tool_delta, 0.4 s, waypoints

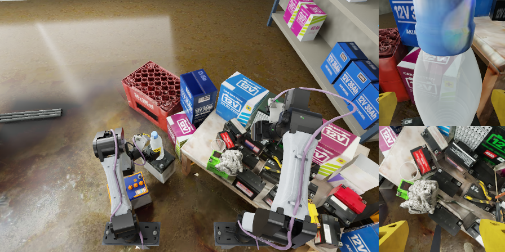R 286 617 394, 1 90 44, 100 0 -4, 68. L -162 962 552, 71 21 67, 69 0 -73, 93. Camera 989, 2 82 57, 100 -2 0

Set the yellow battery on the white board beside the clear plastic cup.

R422604507492492495499 L562497418499483499501
